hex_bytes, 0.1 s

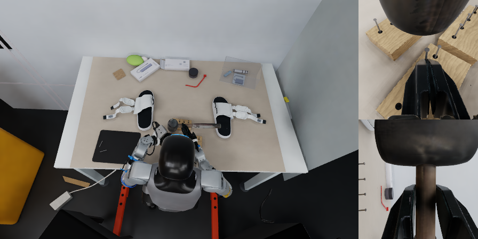R 37 902 456, -44 -13 89, 5 -99 -11, 20. L -32 984 443, 73 46 49, 56 -1 -83, 1. Camera 1037, 2 88 48, 100 -2 0

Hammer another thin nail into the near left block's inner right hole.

800800800800800800FFF7EE800808800800800FFF
